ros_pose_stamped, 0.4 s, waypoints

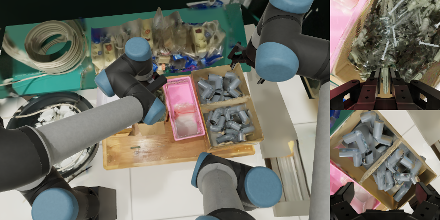R 335 -309 306, -1 0 -100, -65 -76 1, 85. L 414 20 92, 0 0 -100, -58 82 -1, 13. Camera -9 -24 933, 37 -2 -93, -10 -99 -1
right_pose: {position: {x: 0.3346, y: -0.3087, z: 0.3059}, orientation: {x: 0.938, y: -0.348, z: -0.006, w: 0.001}}
right_gripper: {position: 0.0850}
left_pose: {position: {x: 0.4144, y: 0.0199, z: 0.0917}, orientation: {x: -0.302, y: 0.953, z: -0.002, w: 0.002}}
left_gripper: {position: 0.0126}

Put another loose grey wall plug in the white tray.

left_pose: {position: {x: 0.4142, y: 0.0199, z: 0.0914}, orientation: {x: -0.302, y: 0.953, z: 0.000, w: 0.000}}
left_gripper: {position: 0.0000}
